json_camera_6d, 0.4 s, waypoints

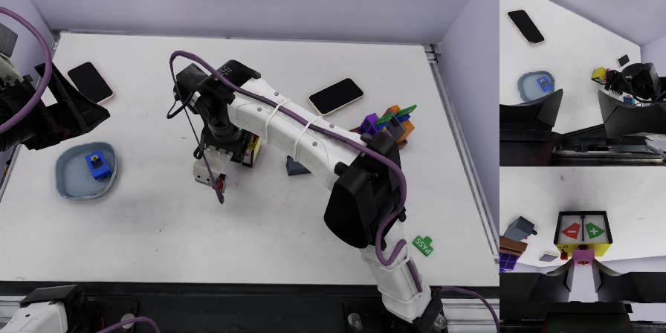R -28 -84 703, 4 20 98, -95 -31 10, 38. L -274 -81 516, 24 -49 84, 91 -19 -37, 78. Camera 698, 3 -44 -90
{"right": {"position": [-0.028, -0.084, 0.703], "rotation": [-0.323, 0.929, -0.181, -0.946, -0.309, 0.102], "gripper": 0.038}, "left": {"position": [-0.274, -0.081, 0.516], "rotation": [-0.336, -0.850, -0.405, 0.912, -0.185, -0.367], "gripper": 0.078}}

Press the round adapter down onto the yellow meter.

{"right": {"position": [-0.029, -0.078, 0.711], "rotation": [-0.322, 0.930, -0.179, -0.946, -0.309, 0.099], "gripper": 0.000}, "left": {"position": [-0.274, -0.081, 0.516], "rotation": [-0.336, -0.850, -0.405, 0.911, -0.185, -0.368], "gripper": 0.078}}
